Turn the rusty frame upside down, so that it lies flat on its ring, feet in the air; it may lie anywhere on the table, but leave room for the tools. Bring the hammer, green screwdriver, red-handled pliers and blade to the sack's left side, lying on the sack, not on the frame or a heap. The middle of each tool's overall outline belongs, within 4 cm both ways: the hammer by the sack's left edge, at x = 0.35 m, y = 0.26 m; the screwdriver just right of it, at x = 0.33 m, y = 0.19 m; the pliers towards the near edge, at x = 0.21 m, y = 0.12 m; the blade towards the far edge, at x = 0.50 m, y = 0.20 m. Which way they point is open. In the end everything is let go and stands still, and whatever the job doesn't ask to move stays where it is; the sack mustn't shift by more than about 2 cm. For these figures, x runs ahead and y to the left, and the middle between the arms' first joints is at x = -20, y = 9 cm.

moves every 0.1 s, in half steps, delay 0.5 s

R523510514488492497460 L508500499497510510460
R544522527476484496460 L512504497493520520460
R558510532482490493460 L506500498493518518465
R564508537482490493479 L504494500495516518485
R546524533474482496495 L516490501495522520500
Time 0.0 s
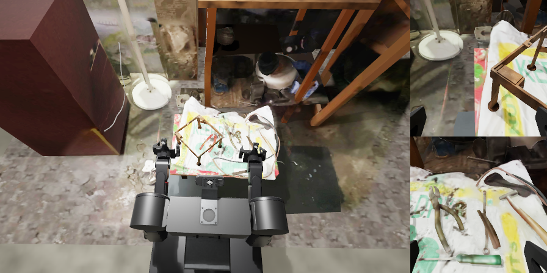C560 R565776393505540592600500494099e572783277 L447772397502537593600501497099e431783282

R552520530480488493500 L512490501497518516500
R556514532480488493500 L508490503497516516500
R550526530472482496500 L516494499495522520500
R550518532480488495500 L512492501497518516500
R556514532480490493500 L506490502497518518500
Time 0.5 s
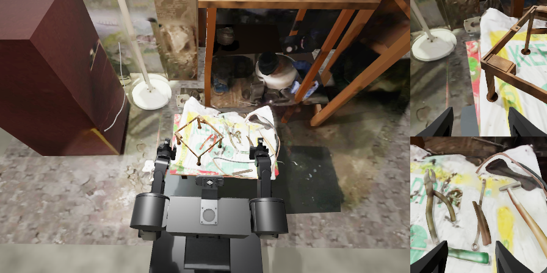C560 R574781398494558582600498508044e585779285 L451774396512545589597516479049e424781284

R544530529472482496500 L516494499493522520500
R542524529478488496500 L510492503497516516500
R556522530478490494500 L510490503497516516500
R546538527474482496500 L514498497493522520500
R548536528476488494500 L510494503497518516500
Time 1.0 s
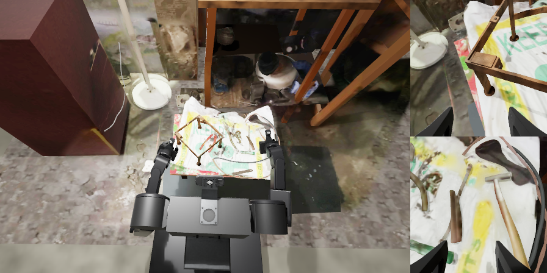C560 R586784405488571570598496521044e599771297 L453774395518551584589528463049e415777289

R550534524480494497500 L506494504495518520500
R537548517478490496500 L514502497490524523500
R531548516480492499500 L516496503492528527500
R531536512484494499500 L510500505490526527500
R528526506488496497500 L512504505490526527500
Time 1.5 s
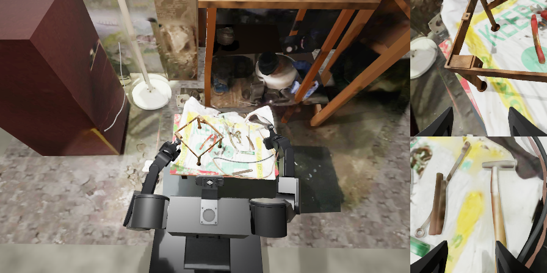C560 R597790412484583553594497534044e608761309 L457773395523558578576539448049e408773296

R520520505492498497500 L510506503490526527500
R510510503 L510504503490526525500
R506504498 L510504503490526527500
R504498498 L510504505490526527500
R504498500 L512504505490526527500
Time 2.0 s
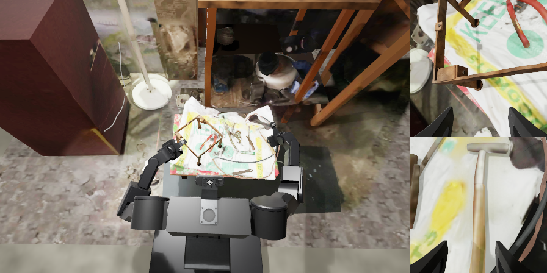C560 R603799416481589541591500541044e611754318 L462773393527570566551548429049e401766307

R502498500 L508504505490524527500
L510504505490524527500e485444565
R504496500 L508504505490524527500e485434569
R502496502 L502504504490526531500
L506504504490524529500
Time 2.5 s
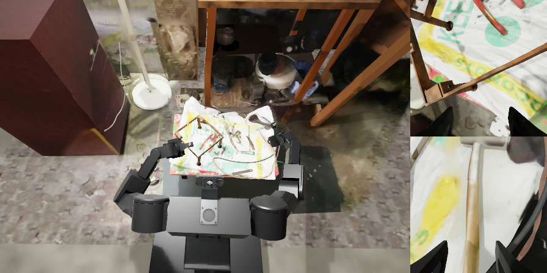C560 R604800416480589540591501542044e611752320 L467774392524581553518550415049e398757320

L514506503490526527500e507438567
L522504504488526525500e511430571
L512500505490526529500
L508504507492524529500
L520506501490526525500e534436563
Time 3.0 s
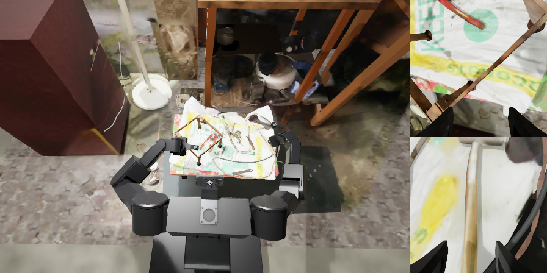C560 R605800416481590540591500542044e611752320 L469774391514590541485543411049e398745336

L526504502490528525500e539426567
L511496509494528530500
L516500507492522526500
L520506501490522523500e551438550
L512500507495518520500
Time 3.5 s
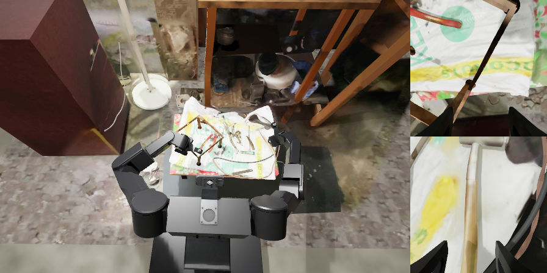C560 R605800416481590540591500542044e611752320 L475775389503596529455527415049e403731350

L509496511497516520500
L512502503493516520500
L516502503495516518500e552438536
L509496509499508510500e532450522
L497492516506502506500
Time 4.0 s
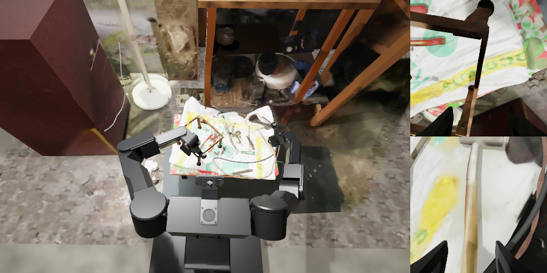C560 R605800416481590540591500542044e611752320 L478775389488596524433510426049e413716363

L497500510
L498500506
L498500506
L500502504
L500502504
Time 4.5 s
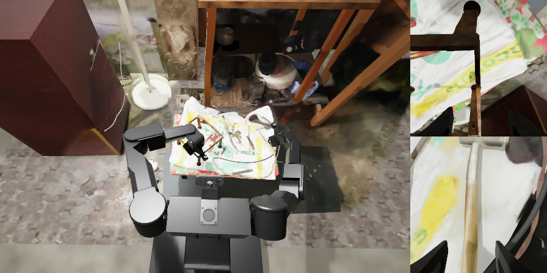C560 R605800416481590540591500542044e611752320 L480775389481596521425500434049e420707368

hold
hold
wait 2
R498522502 L498526502
R494540504 L496546504
R494550502 L498558494494498500500e510520501
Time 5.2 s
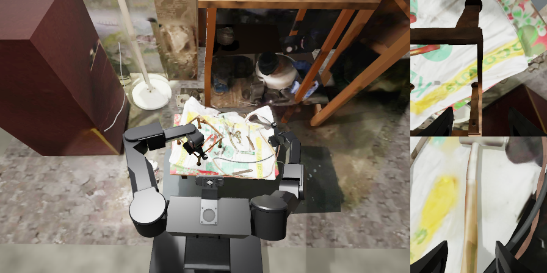C560 R605800416481590540591500542044e611752320 L480775389480596522426500433049e421708368

R488532503 L500538494e514492507
R490524503 L498514500
R496520506 L499500510
R496524502 L501502508
R494522500 L502504504e511476509
R492518501 L504504500e513472509
R494516504 L498498504502506504500
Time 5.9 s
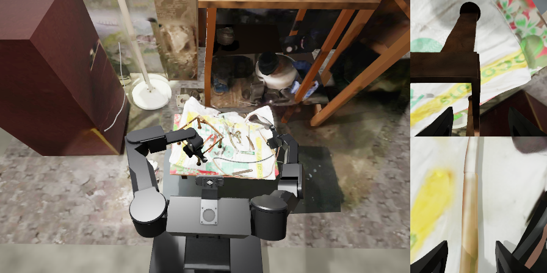C560 R604808417481590540591500542044e610752322 L478785389480596521426499433049e421711368

R494514504 L502498504
R494516502 L504500502
R494512502
R494508502
R492506499 Le508488505
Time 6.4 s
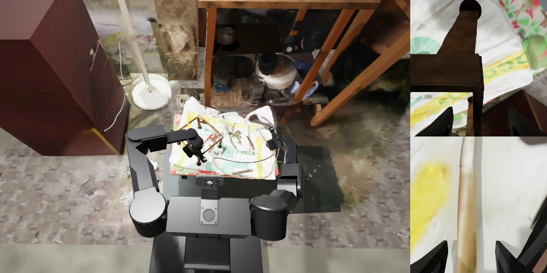C560 R605813417482590540591500542044e609752323 L478787390480596521427500432049e423708369

R492506499 Le508488505
R492506499 L500496502
R492506499 L502494504
R492506499 L502496502
R492506499 L502496502
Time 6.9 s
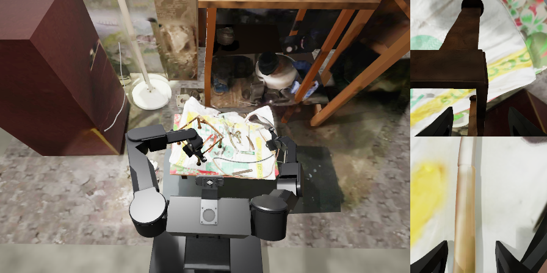C560 R605814417481590540591500542044e609752323 L478787390481596520426500433049e423708369

R492506499
R492506499
R492506499
R492506499
R492506499
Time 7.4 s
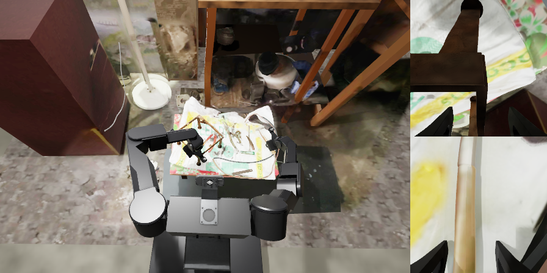C560 R605814417481590540591500542044e609752323 L478787391480596521426500433049e423707369

R492500499498500500460 L500500498500500500460
R492496499498500500460 L500500498500500500460
R494494500500500500470 L500500498500500500465
R502496498500500500481 L500500498500500500485
R502496500500500500481
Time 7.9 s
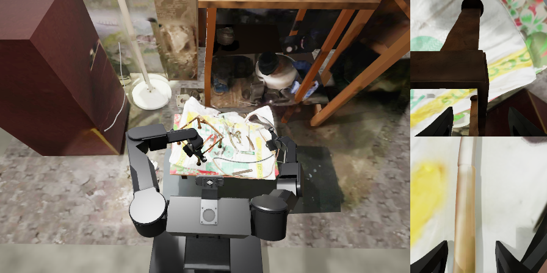C560 R605814417481590540591500542044e609752324 L478787391480596521426499433049e424707370

R502498500500500500481
hold
R502496500
hold
hold
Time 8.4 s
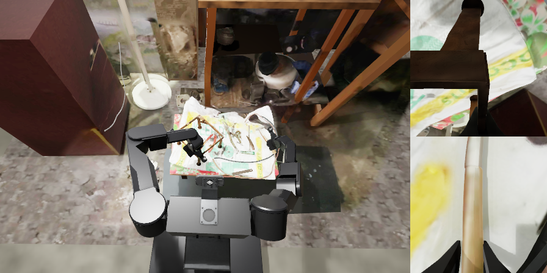C560 R604814417482590539591500542020e608753323 L479787391480596522426500433003e421707369

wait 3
R496468498 L502478500509500491497
R490436499500502502490 L502456502515500483497
R465430508508502505490 L487444509520502473497
R449438510510504507490 L478440524524500468497
R453464507508502505490 L481458517516496477497
R435480505506500506490 L477476508514502477497
R428486503503502508490 L479480513516508471497
R441484506505500508490 L475476508512500477497
R435486505505502508490 L463474519516498479497
R436488503503506508490 L472470528518504471497
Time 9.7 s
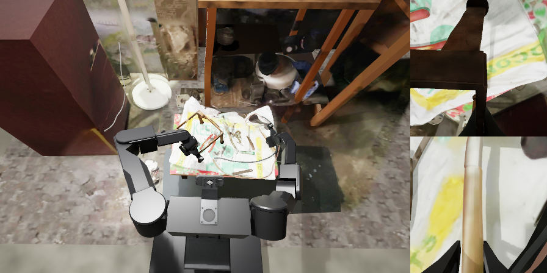C560 R597803416481590538592503540020e607756321 L475778392497594534426521436004e409706363

R444490502504502506490 L477472512512502477497
R434494501503500508490 L463476517514500479497
R434492501503504508490 L468474524518504471497
R446492500504502506490 L471472514514500479497
R436492501504502506490 L461474519516500479497
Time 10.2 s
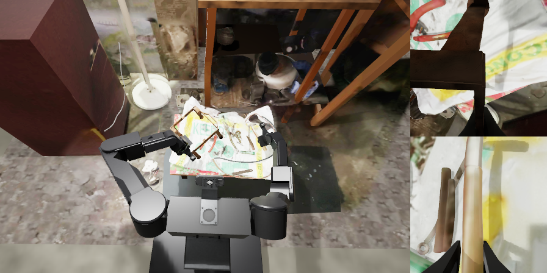C560 R584801416478590538593507536020e600761320 L471776394520588543428543445004e395708353

R436492503502504506490e474514502 L468470526520506471497
R444492502504502506490e484508501 L469474518514500479497
R434494499504498506490 L454478521513498481497
R428494499504502506490 L462472527518504471497
R436494499 L462476527516498479497
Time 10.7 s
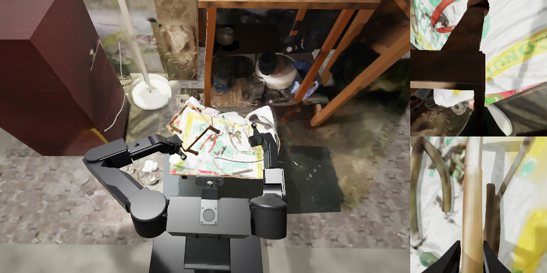C560 R570802416474589538593513534020e593766320 L465773396538578550435561454004e383707341

R428494497502500506490 L443480534515494483497
R432494499502504506490 L447474536518500475497
R444494500504502506490 L454474531515498481497
R432494497504500506490e474508504 L448478532515496483497
R430494499502502506490e471506506 L448472532520500475497
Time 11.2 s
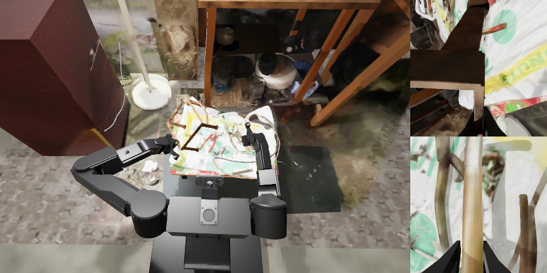C560 R556801416470587539593518531020e587769320 L460769397556563553447577464004e376706332

R442494498 L452474531517498483497
R430492499503500508490 L443478534515496483497
R428492499503504508490 L443472534520500475497
R440494498502502506490 L450476530515496481497
R436492497502500506490 L446480530511494483497e495518484
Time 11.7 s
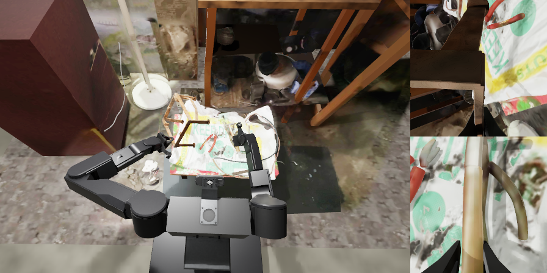C560 R543802415469587539594521527020e579772321 L454765400571543555465590476004e372707325

R446492500 L450474528516500479497
R442492500504502504490 L454468531518498479497
R456492499 L466480530511494489497
R464494497502500504490e494498506 L474482524509496489497
R474496500e500496506 L481478517511500487497
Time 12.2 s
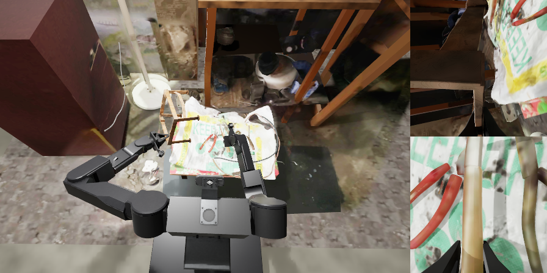C560 R529801415465585539593527525020e571774322 L446763404579526556479597485004e371710322

R472494500504500502490 L480478521511498489497
R480492505 L476480522509496491497
R476492502 L476480520509496491497
R474492502 L481480519509496491497
R476496500e497496508 L483480517509498491497
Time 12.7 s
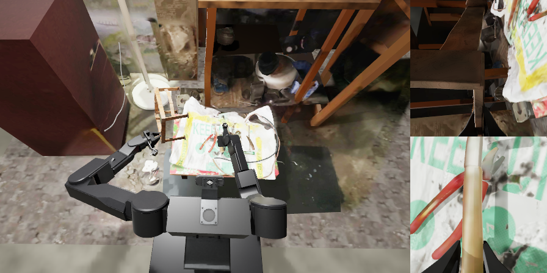C560 R519802414463584539592530524020e565774322 L440760406583512555490599493004e372713321

R476496500502500502490e501496508 L481480517509498491497
R482494501 L481480519509496493497
R495492508 L483482517506494496497
R497492508 L487484513504496496497
R499490508 L489484511504496496497
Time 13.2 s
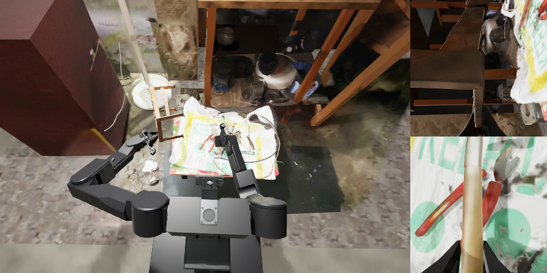C560 R516801414463583541593531522020e564774323 L438759407584505554496600496004e372716322

R499490508 L489484513504496496497
R499490508 L491484511504496498497
R499490508 L491486509
R499490508 L496490504
R497490508 L498494502
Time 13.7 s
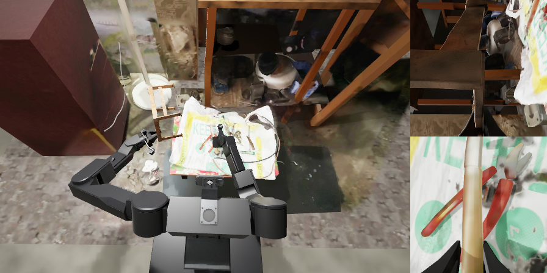C560 R514802413462583540592531523020e564774323 L437759408584503554498600497004e373716322

R500492506 L498496502
R500496502 L498498502
L498498502
hold
R470500498500504506490
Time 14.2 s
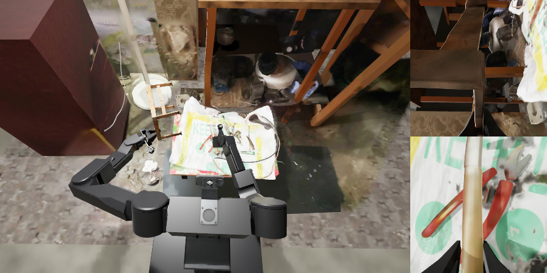C560 R513801414462583540592531523020e564774323 L436757409583501556499600498004e373717322

R440498498499508510490
R412500492497506514490
R433506489497500510490
R445512488495502508490e478498504
R447516490495508508490e477496506
R427512489495504508490
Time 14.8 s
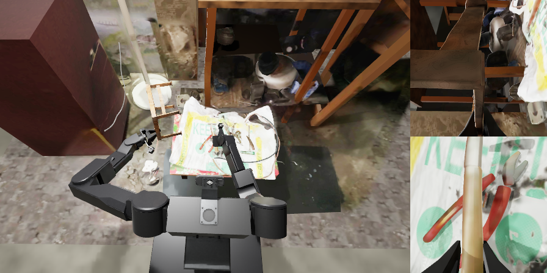C560 R511800415461582543592534519020e562774324 L436757409583501556499600499004e373717322

R442504492495500508490
R434498493497500508490
R434500499499504508490e471488518
R418500496497502508490e464484523
R442502492
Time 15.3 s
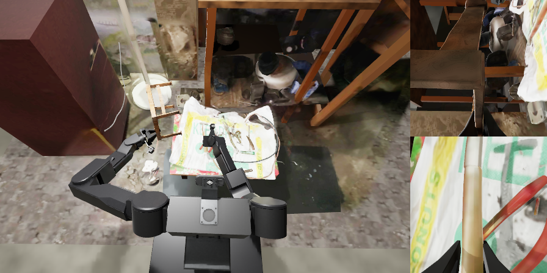C560 R495801414457579544590541514020e553774325 L436757409583501556499600499004e373717322

R474500496e497490516 Le500500500
R498502500e517490517 Le500500500
R476504502
R480504505e497486520 Le500500500
R478502498e503486520 Le500500500
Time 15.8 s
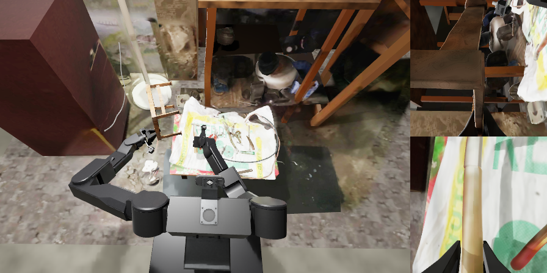C560 R480800413453576544587547512020e546772328 L436757409583501556499600499004e373717322

R462502497500498500490
R478504502e493486518 Le500500500
R484504499e503486520 Le500500500
R470504496
R474502504
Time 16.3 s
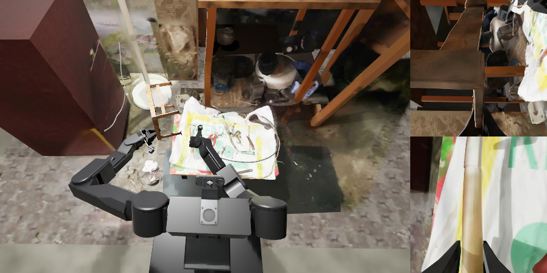C560 R474800412452576544587548513020e546769332 L436757409583501556499600499004e373717322

R476518502
R478518496e497488516 Le500500500
R484524495e503486518
R492522501
R502528504
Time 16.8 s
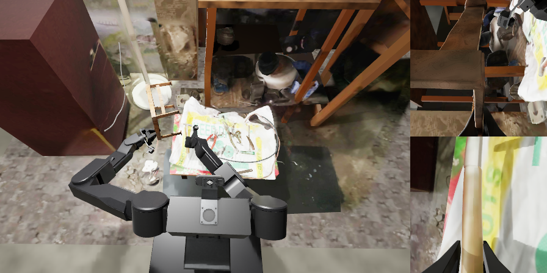C560 R470801413453576545587547511020e544767336 L436757409583501556499600499004e373717322

R498528500
R496526498
R490518497e501490514
R484514495e501486516
R492514501
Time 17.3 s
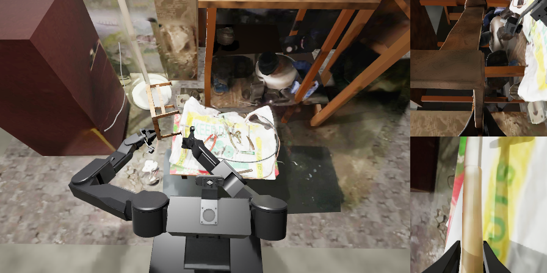C560 R466804413452575545587548513020e542764338 L436757409583501556499600499004e373717322

R502514504
R502512500
R500506498
hold
hold
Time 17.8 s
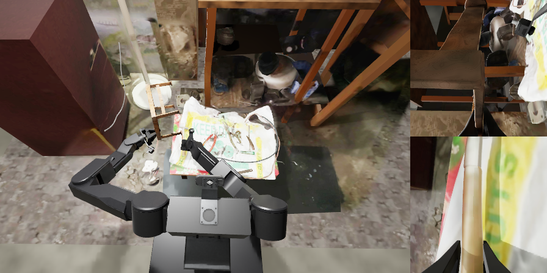C560 R464808413452575545587548513020e542763340 L436757409583501556499600499004e373717322

R492502495
R489504491
R485506489
R481506485
R483508483
R489510485e502496504
R493510489e504496506
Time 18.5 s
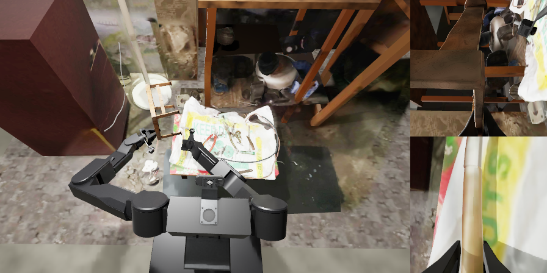C560 R464810413453576545587547512020e542763340 L436757409583501556499600499004e373717322

R502508494
R510498507
R510498507
R509498509
R506498506
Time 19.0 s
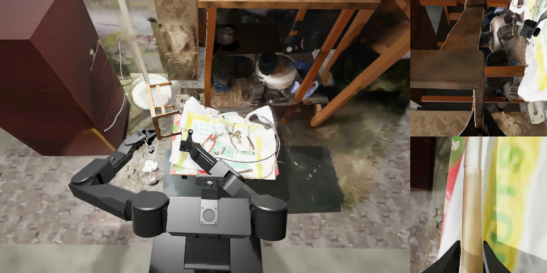C560 R460811410451576543587549512020e541762340 L436757409583501556499600499004e373717322

R506498504
hold
hold
hold
hold
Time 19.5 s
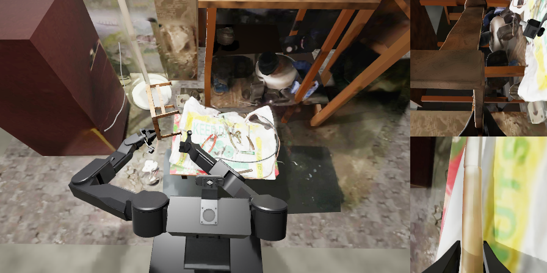C560 R461811410452576544587548512020e541762341 L436757409583501556499600499004e373717322

hold
hold
hold
R500500500500500500521
R500500500500500500521
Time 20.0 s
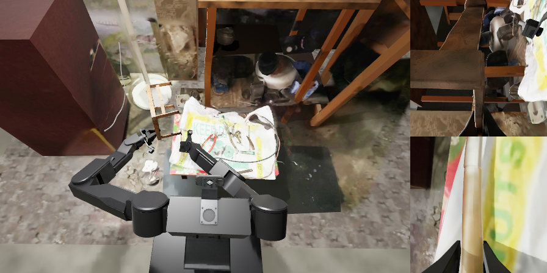C560 R461811411452576544587548512020e541762341 L436757409583501556499600499004e373717322

R500502500500500500519
R500504498
R502506498
R502506498
R500506498
R502476496
R504446494
R529424494506488500500
